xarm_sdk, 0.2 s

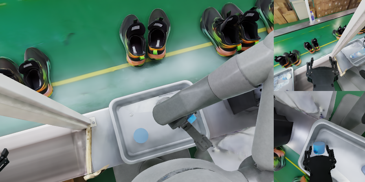R 210 -171 36, -9 -40 -91, -43 84 -33, 63. L 262 422 340, 76 -30 -58, -38 -92 -3, 70. Camera 180 50 942, 21 -6 -98, -29 -96 0
right.set_servo_cartesian([210.3, -171.5, 36.3, -160.4, -14.4, -157.8])
right.set_gripper_position(763)
left.set_servo_cartesian([262.0, 422.2, 340.4, -177.5, -54.5, -24.4])
left.set_gripper_position(850)

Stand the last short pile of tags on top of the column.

right.set_servo_cartesian([211.1, -171.7, 33.4, -160.4, -14.4, -158.0])
right.set_gripper_position(747)
